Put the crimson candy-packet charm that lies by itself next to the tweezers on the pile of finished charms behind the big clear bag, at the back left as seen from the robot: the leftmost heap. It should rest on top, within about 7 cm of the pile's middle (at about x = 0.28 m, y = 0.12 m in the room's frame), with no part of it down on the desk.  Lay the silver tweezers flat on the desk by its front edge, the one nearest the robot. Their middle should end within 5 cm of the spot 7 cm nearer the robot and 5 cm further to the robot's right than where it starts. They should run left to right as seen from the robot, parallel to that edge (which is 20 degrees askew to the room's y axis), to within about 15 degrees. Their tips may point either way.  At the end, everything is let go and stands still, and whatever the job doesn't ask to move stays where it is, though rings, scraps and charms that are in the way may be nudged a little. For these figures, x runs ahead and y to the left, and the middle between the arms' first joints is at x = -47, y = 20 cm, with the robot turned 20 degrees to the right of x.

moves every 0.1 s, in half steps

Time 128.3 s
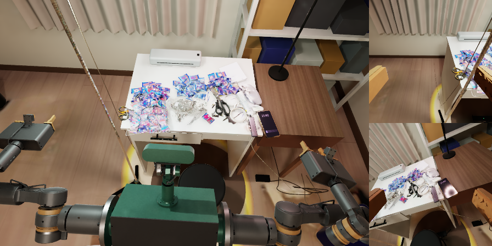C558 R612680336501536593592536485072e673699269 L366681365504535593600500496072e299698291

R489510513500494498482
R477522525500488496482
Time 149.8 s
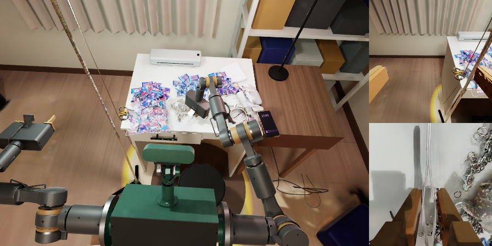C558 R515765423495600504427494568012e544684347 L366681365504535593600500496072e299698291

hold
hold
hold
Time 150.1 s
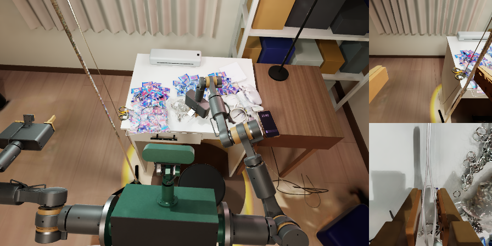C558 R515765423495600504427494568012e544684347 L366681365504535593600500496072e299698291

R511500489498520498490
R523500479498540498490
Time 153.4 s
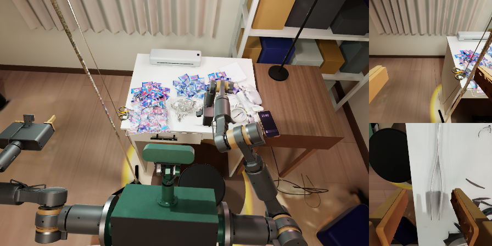C558 R529755407500600499506501600036e536665333 L366681365504535593600500496072e299698291

R499448484
R499462490
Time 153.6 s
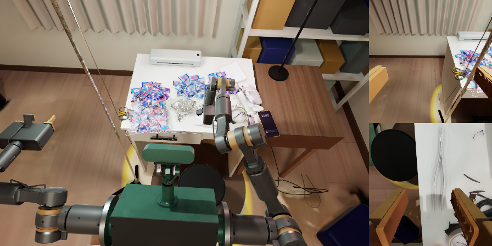C558 R529750406500600499506501600036e536662331 L366681365504535593600500496072e299698291

R500482496
R500496498
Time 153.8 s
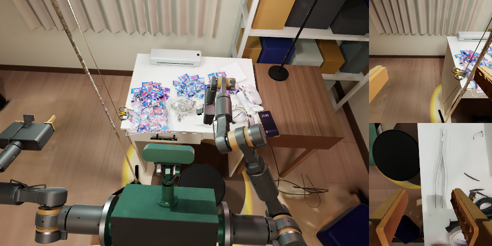C558 R529749405500600499506501600036e536661330 L366681365504535593600500496072e299698291

hold
hold
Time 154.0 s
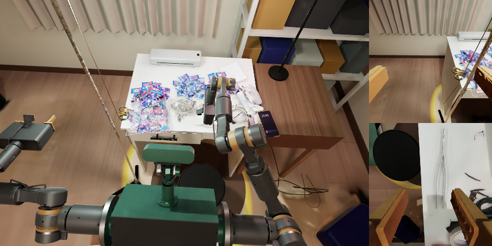C558 R529749405500600499506501600036e536661330 L366681365504535593600500496072e299698291

hold
hold
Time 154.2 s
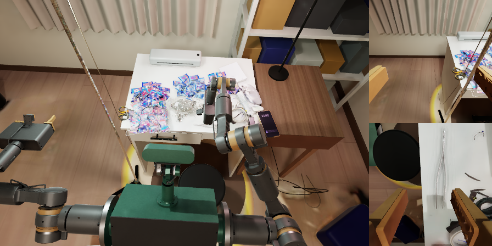C558 R529749405500600499506501600036e536661330 L366681365504535593600500496072e299698291

hold
hold
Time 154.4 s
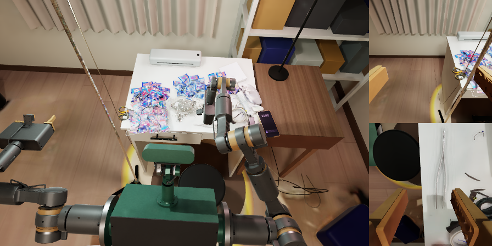C558 R529749405500600499506501600036e536661330 L366681365504535593600500496072e299698291

hold
hold
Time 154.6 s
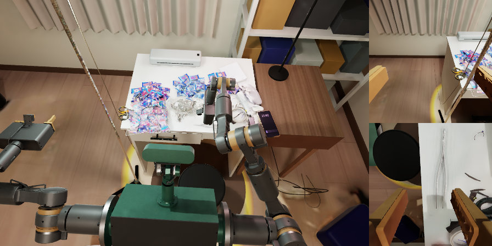C558 R529749405500600499506501600036e536661330 L366681365504535593600500496072e299698291

hold
hold
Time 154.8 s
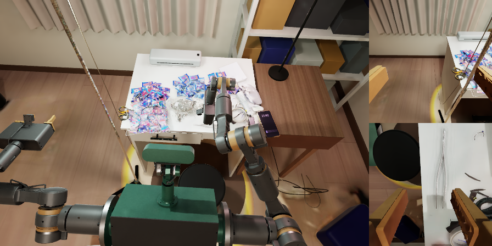C558 R529749405500600499506501600036e536661330 L366681365504535593600500496072e299698291

hold
hold
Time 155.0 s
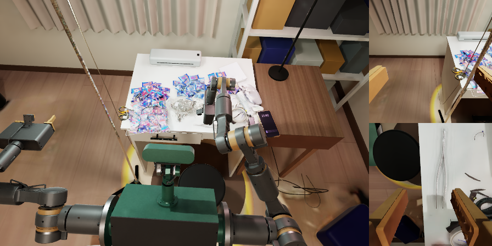C558 R529749405500600499506501600036e536661330 L366681365504535593600500496072e299698291

done
